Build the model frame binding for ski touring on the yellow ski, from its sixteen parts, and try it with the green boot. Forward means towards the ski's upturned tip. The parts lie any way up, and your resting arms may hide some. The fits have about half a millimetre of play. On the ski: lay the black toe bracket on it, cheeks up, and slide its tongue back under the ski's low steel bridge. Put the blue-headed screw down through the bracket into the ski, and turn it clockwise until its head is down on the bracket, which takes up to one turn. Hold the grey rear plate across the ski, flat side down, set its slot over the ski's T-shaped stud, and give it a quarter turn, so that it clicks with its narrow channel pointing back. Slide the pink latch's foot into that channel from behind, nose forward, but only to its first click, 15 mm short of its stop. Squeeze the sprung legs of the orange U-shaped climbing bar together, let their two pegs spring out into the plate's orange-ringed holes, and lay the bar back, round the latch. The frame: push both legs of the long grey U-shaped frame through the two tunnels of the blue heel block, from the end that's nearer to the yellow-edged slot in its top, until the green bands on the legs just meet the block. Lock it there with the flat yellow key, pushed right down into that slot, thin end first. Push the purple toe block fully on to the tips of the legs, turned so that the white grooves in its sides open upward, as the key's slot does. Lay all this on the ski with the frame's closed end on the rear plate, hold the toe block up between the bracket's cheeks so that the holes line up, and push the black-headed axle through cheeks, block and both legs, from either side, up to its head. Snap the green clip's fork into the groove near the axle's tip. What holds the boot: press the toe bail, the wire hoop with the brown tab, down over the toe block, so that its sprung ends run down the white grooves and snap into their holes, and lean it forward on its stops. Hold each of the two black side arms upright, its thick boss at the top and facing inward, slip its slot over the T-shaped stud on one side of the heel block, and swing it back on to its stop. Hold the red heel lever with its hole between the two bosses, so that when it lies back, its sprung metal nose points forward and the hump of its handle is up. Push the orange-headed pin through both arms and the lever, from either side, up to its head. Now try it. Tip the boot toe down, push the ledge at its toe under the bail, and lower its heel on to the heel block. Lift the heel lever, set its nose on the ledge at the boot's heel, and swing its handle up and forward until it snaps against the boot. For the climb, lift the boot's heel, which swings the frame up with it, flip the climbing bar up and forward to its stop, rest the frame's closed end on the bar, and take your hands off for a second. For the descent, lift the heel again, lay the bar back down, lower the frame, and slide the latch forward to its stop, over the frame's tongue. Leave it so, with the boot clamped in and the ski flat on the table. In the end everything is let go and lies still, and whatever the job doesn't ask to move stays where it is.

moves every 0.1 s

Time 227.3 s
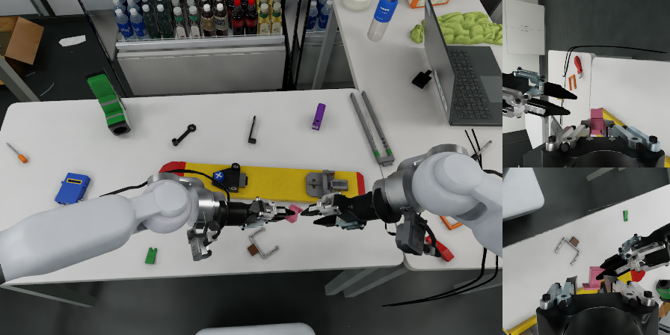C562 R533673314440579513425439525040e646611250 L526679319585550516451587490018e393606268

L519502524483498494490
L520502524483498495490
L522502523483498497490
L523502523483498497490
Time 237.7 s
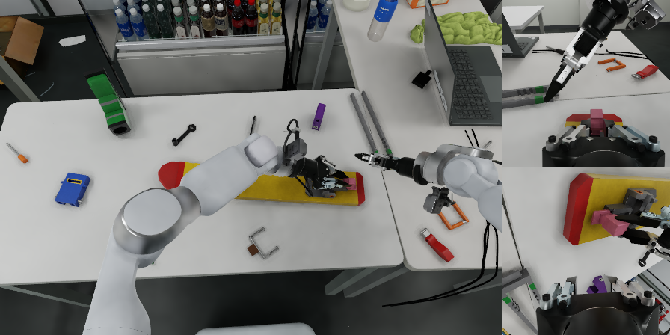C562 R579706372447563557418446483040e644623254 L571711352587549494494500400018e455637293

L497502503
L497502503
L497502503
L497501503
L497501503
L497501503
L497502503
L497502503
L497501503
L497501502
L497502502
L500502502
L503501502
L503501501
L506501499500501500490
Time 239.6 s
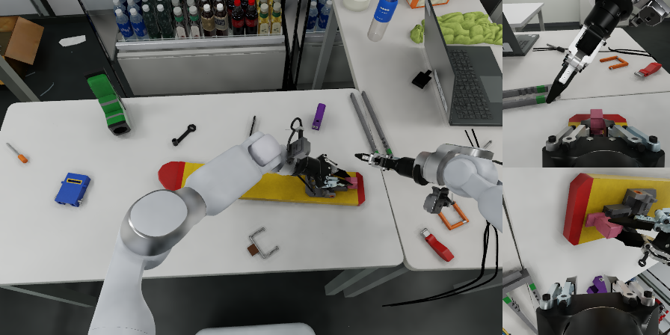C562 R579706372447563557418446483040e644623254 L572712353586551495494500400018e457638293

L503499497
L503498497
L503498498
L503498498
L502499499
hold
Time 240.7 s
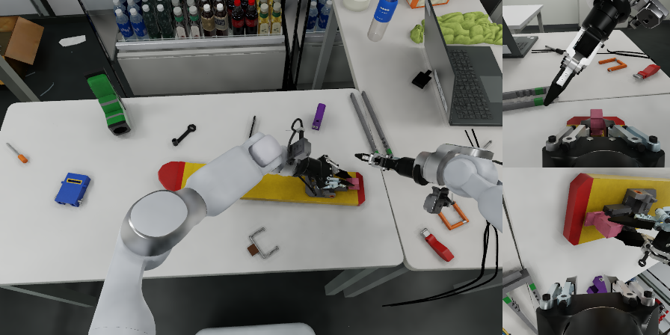C562 R579706372447563557418446483040e644623254 L573712353587549494493500400018e457639293

L494500501
L495500502
L496500500
L496501500
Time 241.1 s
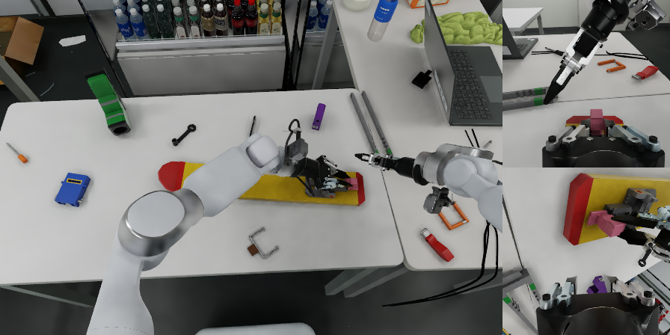C562 R579706372447563557418446483040e644623254 L572711352587548494493500400018e456639293

L496501502e502493502
L496500504e504492502
L496502504
L496502505
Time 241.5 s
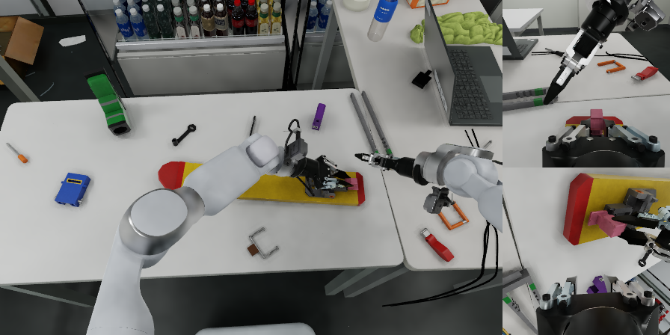C562 R579706372447563557418446483040e644623254 L572711352588548494493500400018e457637293

L496502503
L496503502
L496502501
L496501501
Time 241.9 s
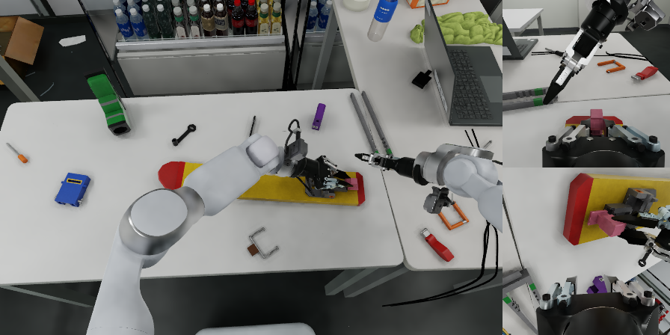C562 R579706372447563557418446483040e644623254 L572711352588548494493500400018e457637293

L496501503
L496501504
L496502505
L496502505e503499500
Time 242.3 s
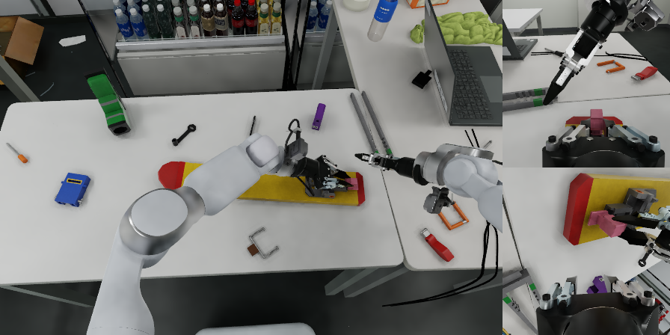C562 R579706372447563557418446483040e644623254 L572711352588548493493500400018e457637293

L496502504
L495502501
L495501501
L496501501
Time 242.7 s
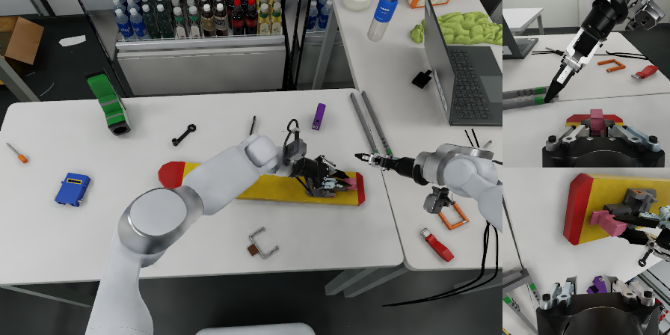C562 R579706372447563557418446483040e644623254 L571711353587548494493500400018e456636294

L498500502
L500501501
L500501502
L501502501
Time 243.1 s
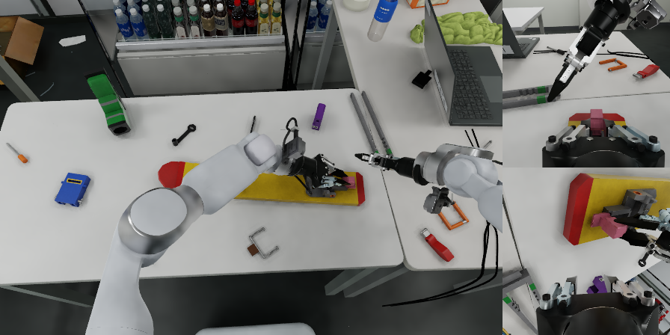C562 R579706372447563557418446483040e644623254 L570711353587549494493500400018e456636294

L500501499
L500500497
L500500497
hold
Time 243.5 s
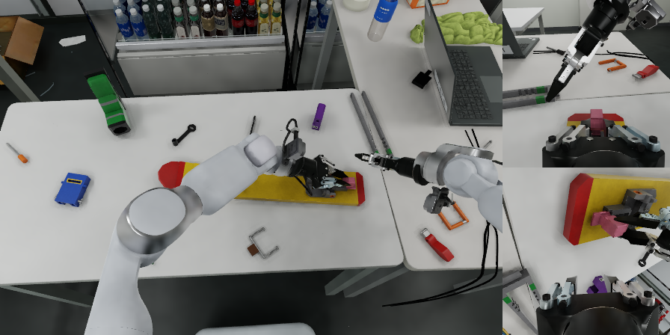C562 R579706372447563557418446483040e644623254 L570711353587548494493500400018e456636294

L500501501
L500502502
L500501502
hold
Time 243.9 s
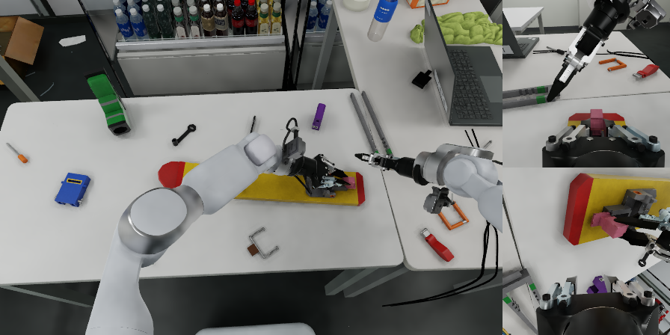C562 R579706372447563557418446483040e644623254 L570711353587549494493500400018e456636294

L500500499
L500500498
hold
L500501499e504496501
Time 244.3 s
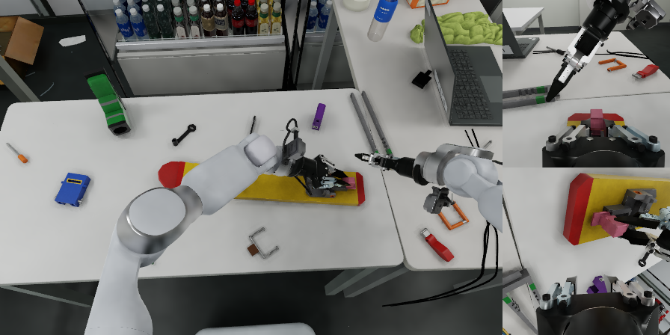C562 R579706372447563557418446483040e644623254 L570711353587548494494500400018e456636294

L500501501e506496501
L500502502
L499501501
L497501500
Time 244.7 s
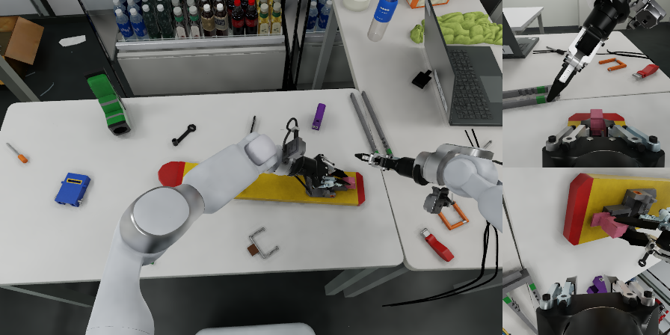C562 R579706372447563557418446483040e644623254 L570711353587549494493500400018e457635294

L497501500
L497501500
L498501500
hold
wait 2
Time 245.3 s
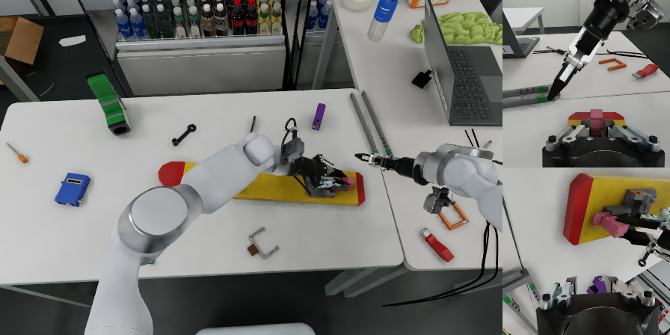C562 R579706372447563557418446483040e644623254 L570711353587548494493500400018e456635294

L495501500
L492501500
L494500500
L494500500
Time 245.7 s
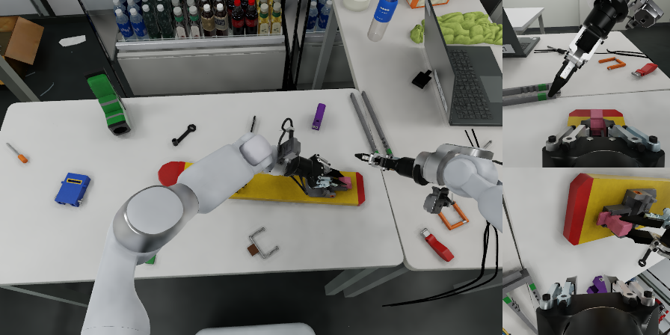C562 R579706372447563557418446483040e644623254 L567711353587548494493500400018e454634294

L493501500
L494501500
L495501500
L494501500
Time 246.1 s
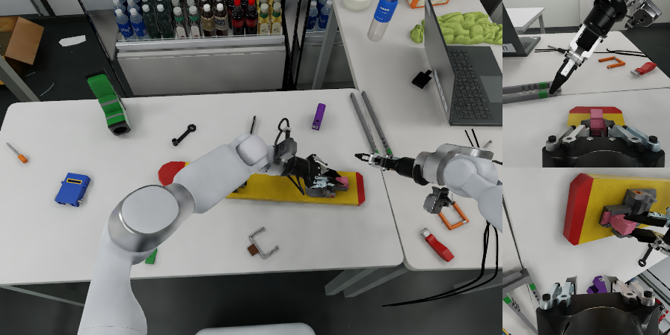C562 R579706372447563557418446483040e644623254 L565711353587548494493500400018e453634294

L496501500
hold
hold
hold
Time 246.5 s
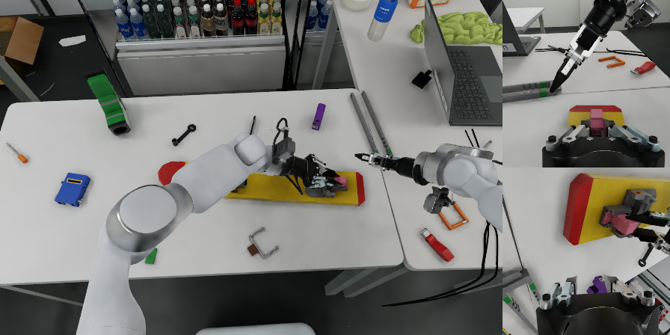C562 R579706372447563557418446483040e644623254 L565711353587548494493500400018e452634294

R500500500501500500537 L500501499500499500514
R500500500501500500537 L500500499500499500508
R500501499500500500526 L500500499499500500505
R500500500500500500508 L502498500
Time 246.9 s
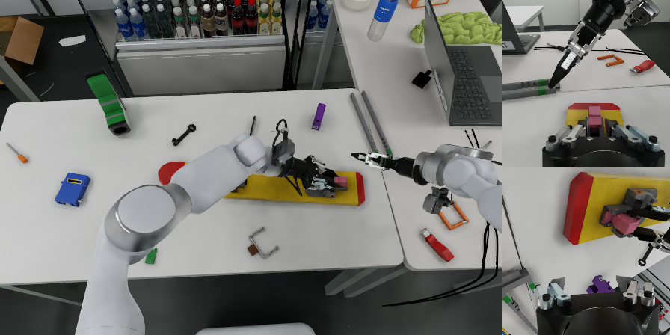C562 R579706372447562558418446483077e644623254 L564712353587549494493500400026e451634294

L495494502
L488491502
L482488503
L481487502500501499500
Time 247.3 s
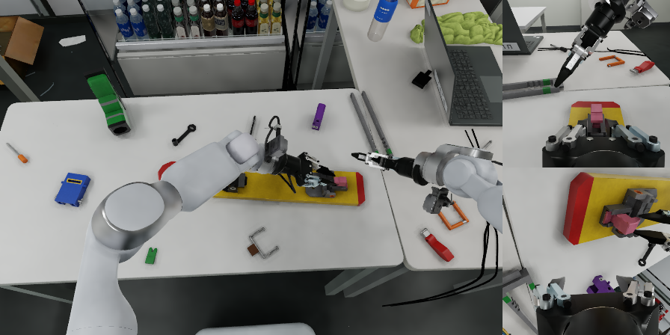C562 R579706372447562558418446483077e644622253 L559709354587549494494500400026e447631294

R510501492502501498500 L484483501502501501500
R520501483504503497500 L486479504504500502500
R527503477505503496500 L491484506507501504500
R525503475505502495500 L494496508509501506500e500479502
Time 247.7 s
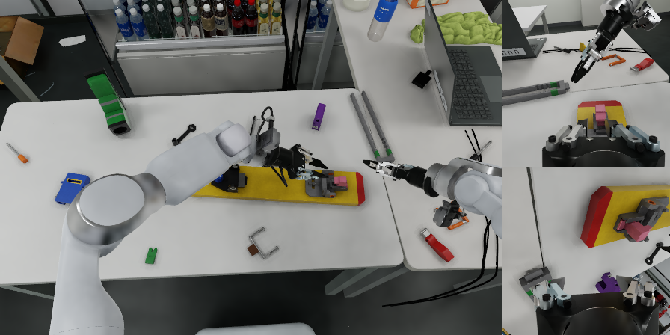C562 R588706366452561563415451482077e648621245 L553703357585553498494507400026e442624294

R525502475505503496500 L496500507509501507500
R524502475506502496500 L496501508509501507500
R525504474505501495500 L496501509509501507500
R525504475505501495500 L496502509509501507500
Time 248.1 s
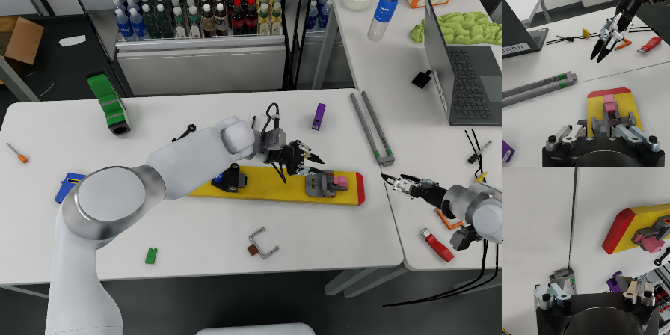C562 R600707357458558570411459481077e652619232 L551704361579561505491520402026e443617295

R515502484503501497500 L498500505505501504500
R515502483503501497500 L498501505505501504500
R521500480505500495500 L496503509508501506500e498496500
R529504475504500494500 L496501510510501506500e498495500
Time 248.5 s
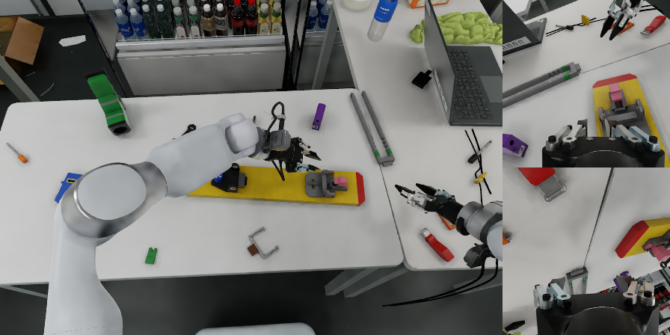C562 R609707349463556574408466479077e654617223 L549705364574567511488529405026e444614295

R517503484503500497500 L500498505506500503500
R515502485503500497500 L498500505505500504500
R521501480504499495500 L496502509508500506500
R529503475504499494500 L497502510509501507500
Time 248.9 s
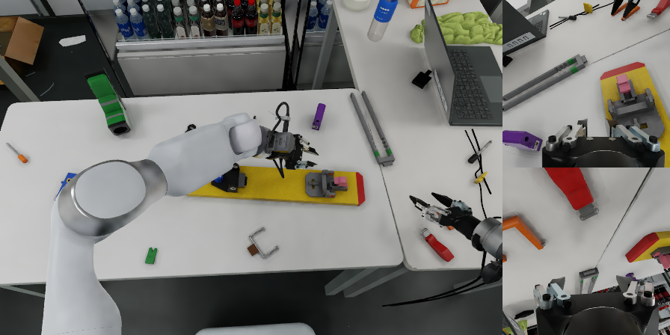C562 R618708342465553577407474476077e655615215 L548706368568571519486538409026e444612295

R518503484502499496500 L499501504506501504500e498501500
R517503484502499496500 L498501505506500504500e495503500
R522501481504498495500 L497502508507500505500
R530504475504498494500 L499501509509501506500
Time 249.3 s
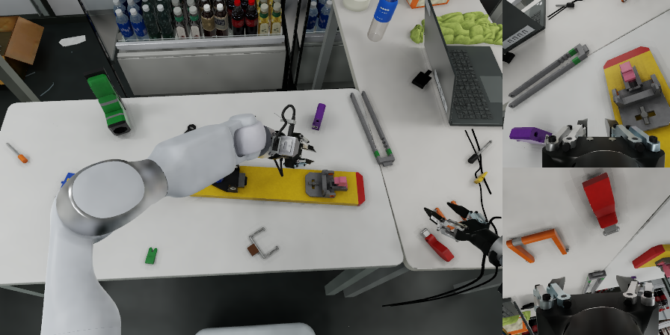C562 R626708334466552579406481472077e655613208 L546707372563573526482546413026e444611295

R520503484502499496500 L499500506506501504500
R520503485501499496500e499491494 L498501505505501504500e498502500
R523502481503497494500e499489493 L496502508508500506500e498503500
R533505476503497493500 L499501509509500505500
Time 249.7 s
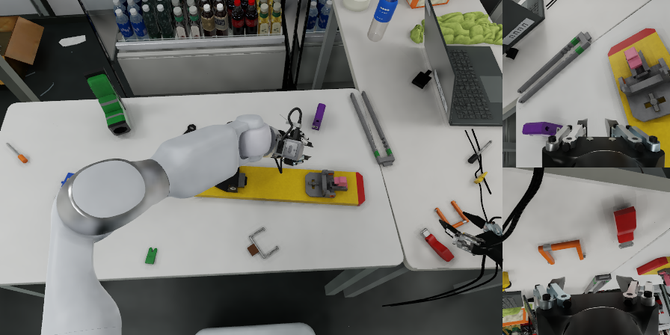C562 R634709327467550580406489468077e654610204 L544707376557575534477554419026e445610295

R522504484502498496500 L500502503505501503500
R521504487501498496500 L498501505505501504500
R520504485502496495500 L497501508507500505500
R525505485502497495500 L499501507507500505500e499505500
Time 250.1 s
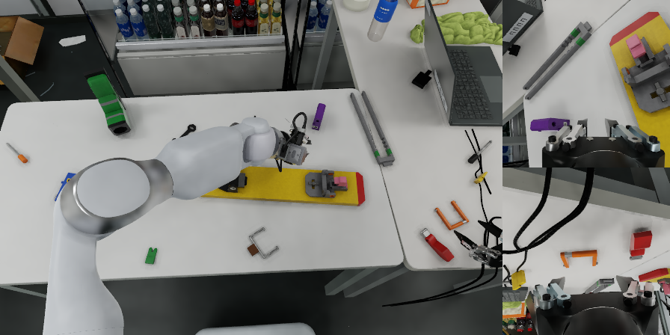C562 R642710322466550580407495463077e654608201 L543707378553575540474559424026e446609295

R520506487501498496500 L499502504505501504500e496508500
R514503492501499497500 L501501501502500501500
R505504500 L499501501502500502500
R500506507 L499501502503500502500
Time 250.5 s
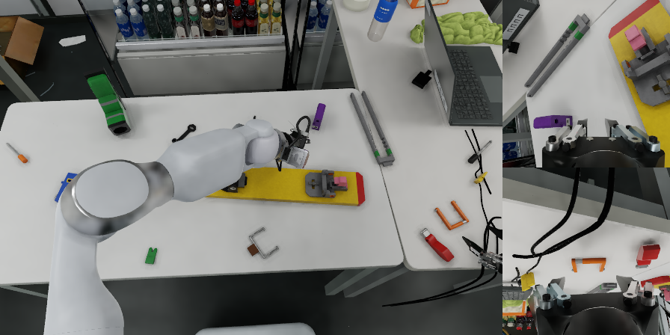C562 R647712320466550580408500461077e654608201 L542708380549575544470562428026e445611296

R497506509 L500500502503500502500e497506500
R498505507 L500500501e496508500
R499504506 L501500500501500500500
R499504507 L500501501
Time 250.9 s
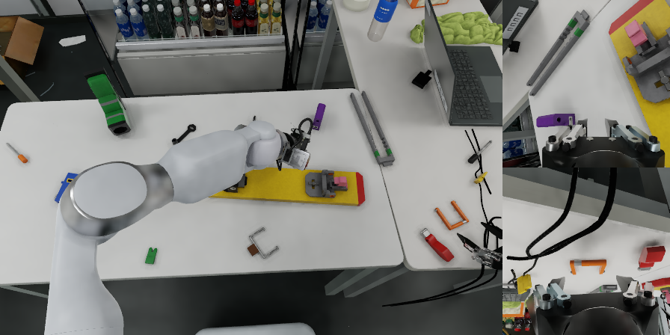C562 R645713322466550580408500461077e654609204 L542708381547575547468564430026e445613295

R499504507 L500501501502500501500
R499503505 L499501501
R500502503 L500501499
R501501501 L501501499e498505500
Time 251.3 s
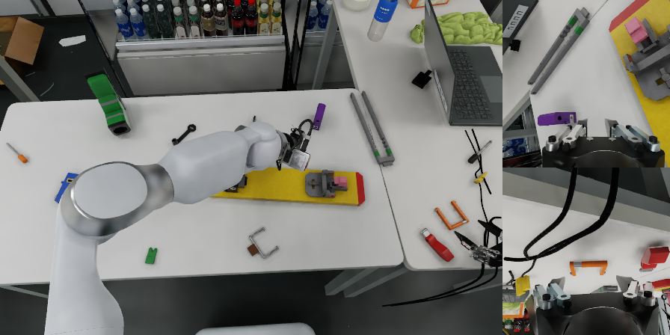C562 R645714324466550580408500461077e655610206 L542708382546574548468565431026e445613295

Le498505500
hold
hold
hold
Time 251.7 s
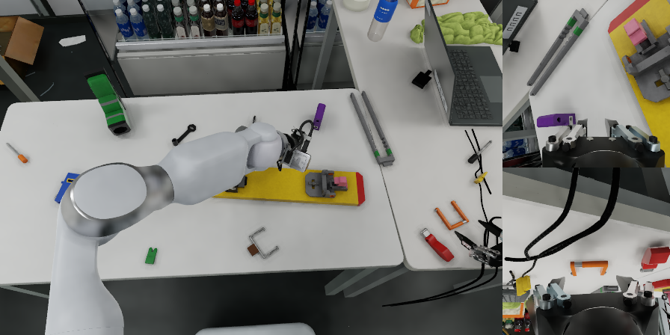C562 R645714324466550580408500461077e655610206 L542709382547574548468565431026e445614295

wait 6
R498503506
R496506512
R493508516
R495508515
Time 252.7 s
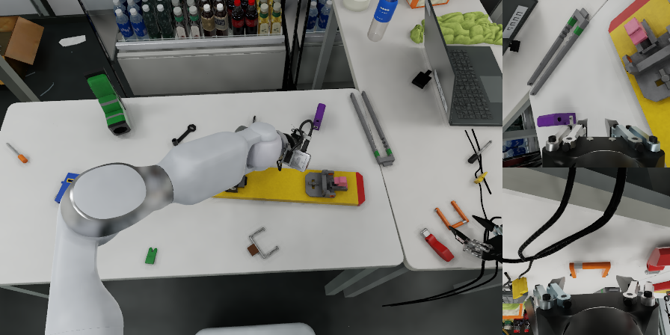C562 R643717329466550580408500461077e655613210 L542708382547574548468565431026e444614295

R496507512
R498505507
R498504506
R498504506
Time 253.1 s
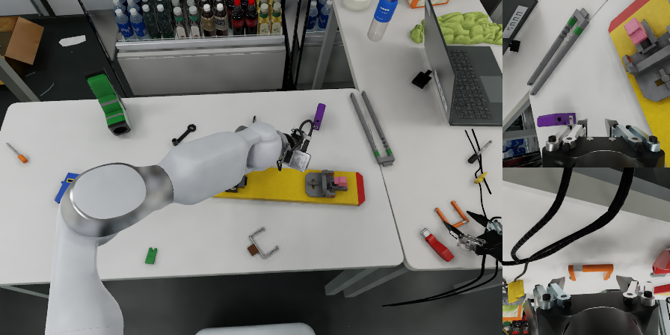C562 R642719332466550580408500461077e655614214 L542708382547574548468565431026e444614295

R498505506
R498505506
R499503504
R499502504
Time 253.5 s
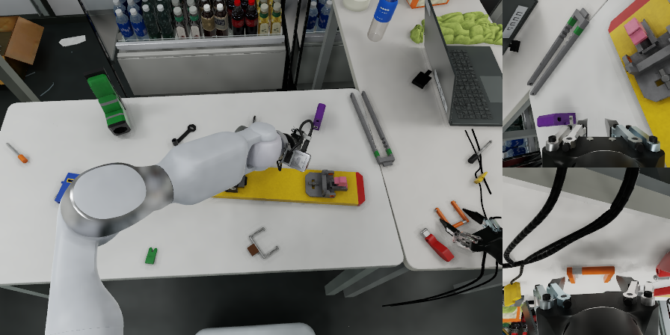C562 R641720334466550580408500461077e655616217 L542708382547574548468565431026e444614295

R499503504
R498502503
hold
hold
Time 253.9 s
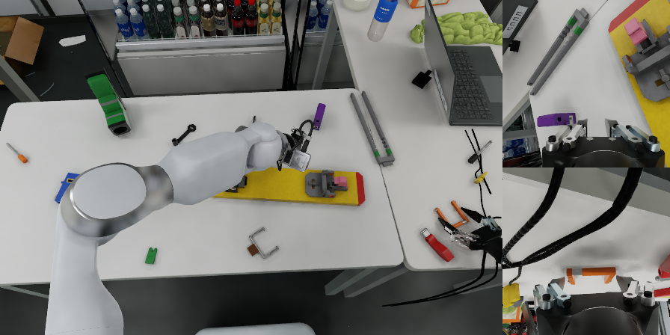C562 R640721335466550580408500461077e655616218 L542708382547574548468565431026e444614295

hold
R501500500499500500460
R501500500499500500460
R500499500500500500469
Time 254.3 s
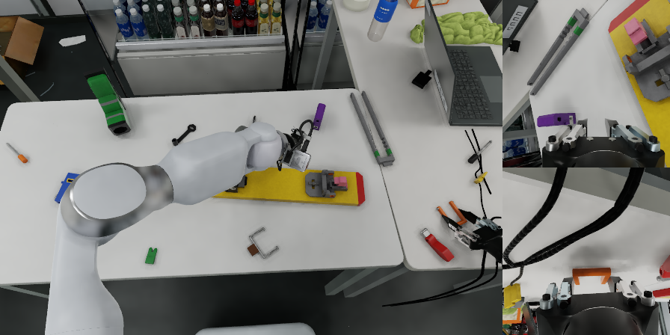C562 R641721335467550580408500462048e655616217 L542708382547574548468565431026e444614295

R499500500500500500487
R499500500500500500487
R499500500500500500487
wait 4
R500487500
R500474500
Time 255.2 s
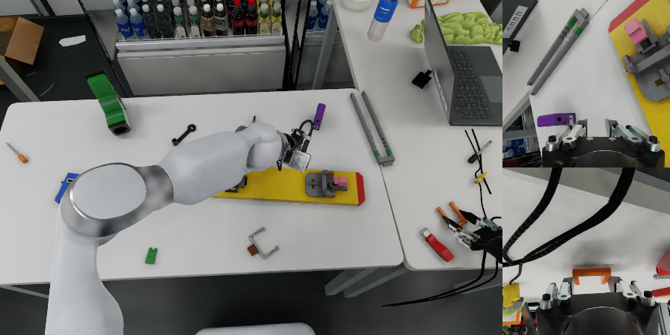C562 R641719335467551579408499462048e655615216 L542708382547574548468565431026e444614295

R488466506501494500490
R474468510502488501490
R468476513502486501490
R468486512501486501490
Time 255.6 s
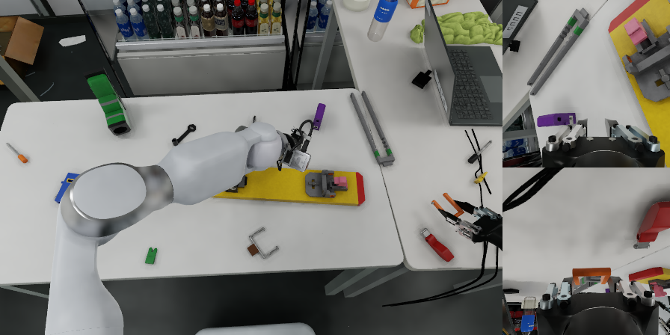C562 R630709337453550573416499446048e655615214 L542708382547574548468565431026e444614295

R472491512501489501490
R474492512501489500490
R470492511501487500490
R473492512501488501490
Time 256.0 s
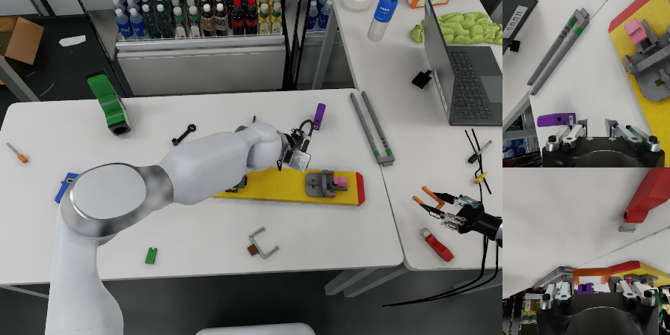C562 R616706340440549563427498432048e654617220 L542708382547574548468565431026e444614295

R473493512501489501490
R471493512501488500490
R472493511501488501490
R473493512501488501490
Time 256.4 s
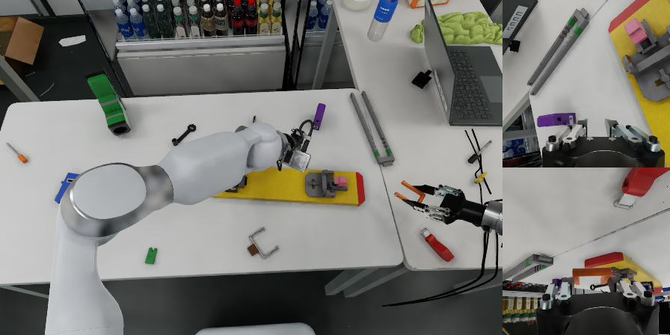C562 R604705343429549551441497420048e653620229 L542708382547574548468565431026e444614295

R472494512501488500490
R473493513502489501490
R472494512502489501490e493513522
R471494512501487500490e491515525
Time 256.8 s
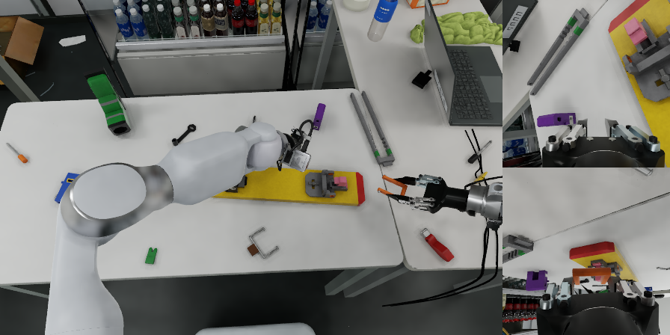C562 R591702346420548538457498410048e650624239 L542708382547574548468565431026e444614295

R472495511500489501490
R473496512501489501490
R471496510501487501490
R472493512501489501490
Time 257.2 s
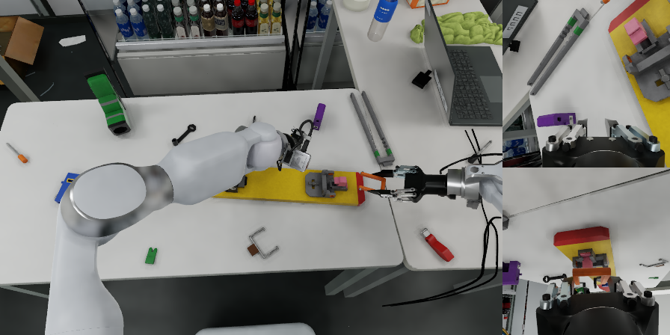C562 R578701349414546522474498403048e645628250 L542708382547574548468565431026e444614295

R474495513501490500490
R475496512501489500490
R475496511501490501490
R484497509501494501490
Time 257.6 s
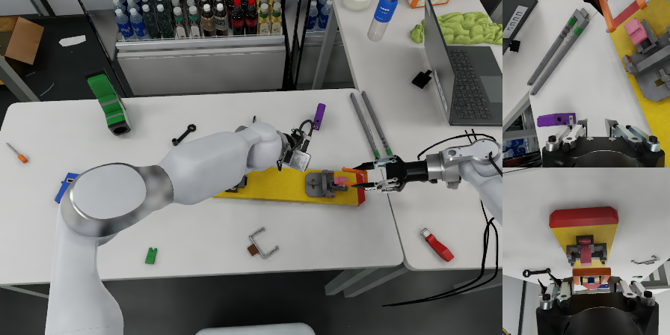C562 R567700352412546509489498401048e638631261 L542708382547574548468565431026e444614295

R491503507501496500490
R493506505501497500490
R493507504500497501490
R495508502500497501490
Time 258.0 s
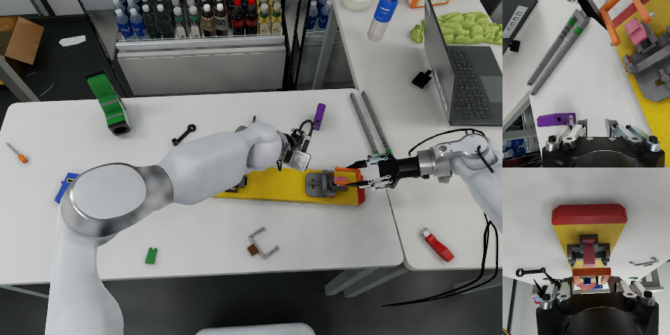C562 R564702353411545505494499400048e634632265 L542708382547574548468565431026e444614295

R496507503
R498504502
R499504501
R499506501
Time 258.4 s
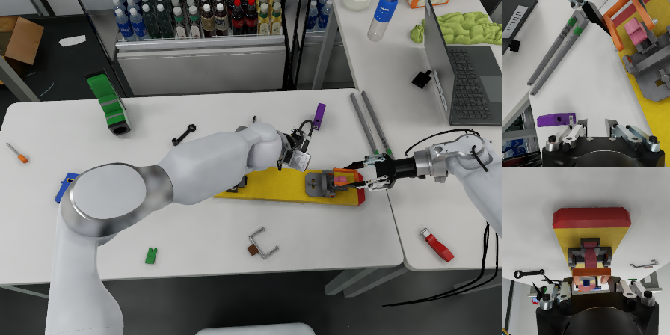C562 R563704354411545504495499400048e632634267 L542708382547574548468565431026e444614295

R499508501
R500506501
R500503501
hold
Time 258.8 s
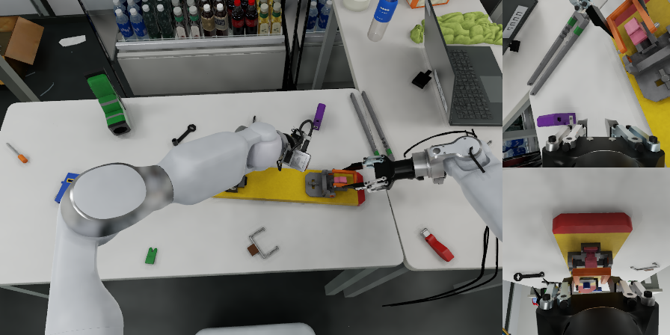C562 R563706354411545504495499400048e632635267 L542708382547574548468565431026e444614295

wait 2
R500507500500500499490
R501513500
R501511499
R501510499
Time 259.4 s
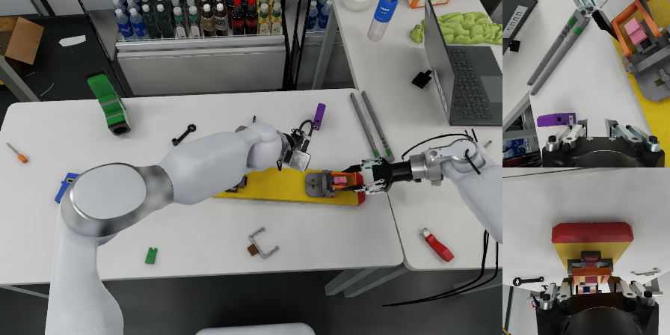C562 R563709354411546504495499400048e631636268 L542708382547574548468565431026e444614295

R500509500499500499490
R500509500
R500508500
R501508500
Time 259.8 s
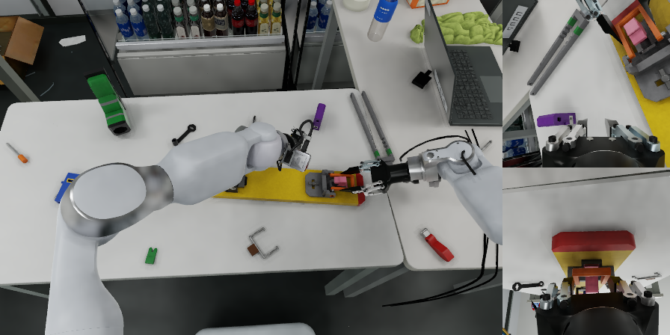C562 R563713354412547504495498400048e629637269 L542708382547574548468565431026e444614295

R500508500
R500508500
R500505499
R500502499
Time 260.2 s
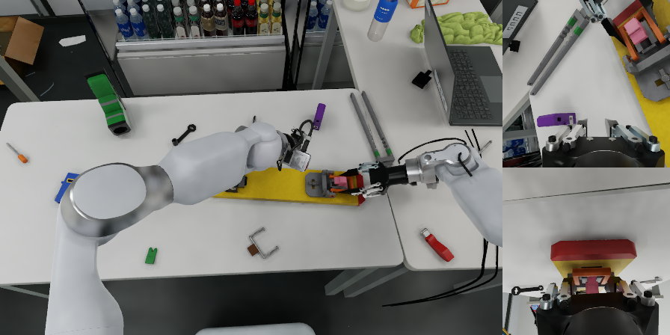C562 R563715354412547503495498400048e628638270 L542708382547574548468565431026e444614295

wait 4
R501499500
R501499500
hold
hold
hold
R500500500500500500514
R500500500500500500514
